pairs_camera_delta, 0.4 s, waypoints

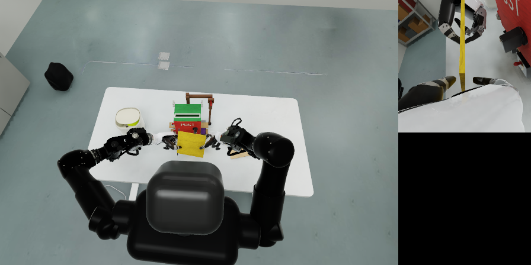R 9 64 1087, -81 41 41, 17 -51 84, 24, tips -25 134 201, -32 176 214, -39 127 163, -60 130 156, -82 134 150. L -85 68 1109, 89 44 10, 15 -50 85, 4, tips 28 121 188, 30 163 197, 37 127 148, 58 132 141, 79 136 135. Camera 1099, -1 -47 -88

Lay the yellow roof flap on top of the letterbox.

R: position x=-2 y=+1 z=+2 rotation rx=-0.2 ry=+0.2 rz=+0.0 grip=-24 thumb thumb_x=+1 thumb_y=+6 thumb_z=-3 index index_x=+0 index_y=-11 index_z=-2 ring ring_x=+0 ring_y=+0 ring_z=+0 | L: position x=+0 y=-1 z=+0 rotation rx=+0.0 ry=-0.1 rz=-0.1 grip=-4 thumb thumb_x=+0 thumb_y=+0 thumb_z=+0 index index_x=+0 index_y=+0 index_z=+0
